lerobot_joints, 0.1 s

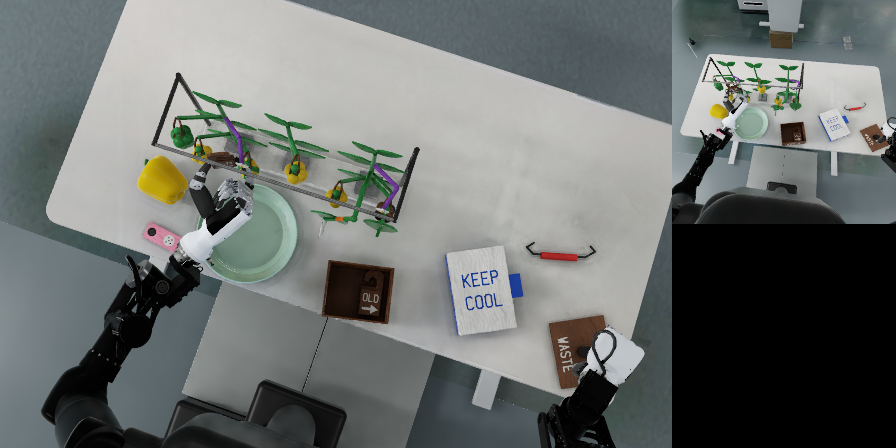R joints 66 -59 -21 79 -71 -7 -31, 402 -480 57, 7 16 -98, 90 -43 0, 70, tips -27 103 191, -29 191 205, -38 125 157, -59 130 148, -79 136 140. L joints -2 13 -76 -82 -87 6 31, 475 272 245, 87 43 24, 44 -90 0, 41, tips 9 110 197, 11 184 203, 23 127 151, 45 133 146, 66 138 140. Camera 279 -9 1560, 12 5 -99, 35 -94 0
{"right_j1.pos": 65.9, "right_j2.pos": -59.2, "right_j3.pos": -20.8, "right_j4.pos": 79.3, "right_j5.pos": -71.5, "right_j6.pos": -6.9, "right_j7.pos": -30.6, "right_grip.pos": 74, "right_thumb_x.pos": -27.4, "right_thumb_y.pos": 103.2, "right_thumb_z.pos": 190.7, "right_index_x.pos": -28.5, "right_index_y.pos": 190.7, "right_index_z.pos": 205.3, "right_middle_x.pos": -38.2, "right_middle_y.pos": 124.8, "right_middle_z.pos": 157.0, "right_ring_x.pos": -58.6, "right_ring_y.pos": 130.3, "right_ring_z.pos": 148.2, "right_little_x.pos": -78.9, "right_little_y.pos": 136.2, "right_little_z.pos": 139.9, "left_j1.pos": -1.9, "left_j2.pos": 12.7, "left_j3.pos": -76.2, "left_j4.pos": -82.5, "left_j5.pos": -86.8, "left_j6.pos": 6.2, "left_j7.pos": 31.4, "left_grip.pos": 44, "left_thumb_x.pos": 9.2, "left_thumb_y.pos": 109.5, "left_thumb_z.pos": 196.7, "left_index_x.pos": 11.0, "left_index_y.pos": 184.2, "left_index_z.pos": 202.9, "left_middle_x.pos": 22.9, "left_middle_y.pos": 127.2, "left_middle_z.pos": 150.7, "left_ring_x.pos": 44.6, "left_ring_y.pos": 133.0, "left_ring_z.pos": 145.6, "left_little_x.pos": 65.9, "left_little_y.pos": 137.7, "left_little_z.pos": 140.3}

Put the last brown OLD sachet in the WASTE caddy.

{"right_j1.pos": 65.9, "right_j2.pos": -59.2, "right_j3.pos": -20.8, "right_j4.pos": 79.3, "right_j5.pos": -71.5, "right_j6.pos": -6.9, "right_j7.pos": -30.6, "right_grip.pos": 79, "right_thumb_x.pos": -27.4, "right_thumb_y.pos": 104.0, "right_thumb_z.pos": 190.5, "right_index_x.pos": -28.6, "right_index_y.pos": 190.4, "right_index_z.pos": 205.4, "right_middle_x.pos": -38.2, "right_middle_y.pos": 124.8, "right_middle_z.pos": 157.0, "right_ring_x.pos": -58.6, "right_ring_y.pos": 130.3, "right_ring_z.pos": 148.2, "right_little_x.pos": -78.9, "right_little_y.pos": 136.2, "right_little_z.pos": 139.9, "left_j1.pos": -0.9, "left_j2.pos": 12.8, "left_j3.pos": -76.3, "left_j4.pos": -83.2, "left_j5.pos": -86.9, "left_j6.pos": 6.0, "left_j7.pos": 31.4, "left_grip.pos": 28, "left_thumb_x.pos": 9.2, "left_thumb_y.pos": 109.3, "left_thumb_z.pos": 196.7, "left_index_x.pos": 10.9, "left_index_y.pos": 184.3, "left_index_z.pos": 202.8, "left_middle_x.pos": 22.9, "left_middle_y.pos": 127.2, "left_middle_z.pos": 150.7, "left_ring_x.pos": 44.6, "left_ring_y.pos": 133.0, "left_ring_z.pos": 145.6, "left_little_x.pos": 65.9, "left_little_y.pos": 137.7, "left_little_z.pos": 140.3}
